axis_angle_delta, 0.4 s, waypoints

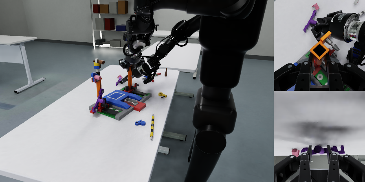R 554 -171 17, 79 -10 -61, 12 99 -1, 35. L 448 -41 148, 40 -57 -72, -82 -58 1, 22. Camera 28 912 470, 34 -85 -40, -93 -37 0

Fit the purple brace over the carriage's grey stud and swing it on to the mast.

right position: 0.1 -0.4 0.4; rotation: -0.21 0.01 0.98 18.7; gripper: 3.6
left rotation: -0.52 0.58 -0.63 0.1; gripper: 0.0
